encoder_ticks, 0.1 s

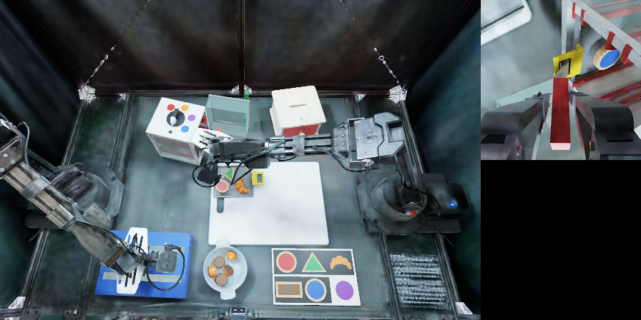R joints -5 33 -16 -40 59 -57, 173 77 118, 56 22 -80, 22 89 41, 15. L joints -41 -2 38 0 53 -40, -188 264 67, -1 0 -100, 100 -3 -1, 16. Camera -255 -14 878, 42 1 -91, 1 -100 -1
1987,2418,1870,1598,2719,1400,15,1584,2024,2482,2053,2650,1589,16

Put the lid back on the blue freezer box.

1996,2405,1875,1600,2729,1404,0,1585,2025,2484,2052,2648,1590,40
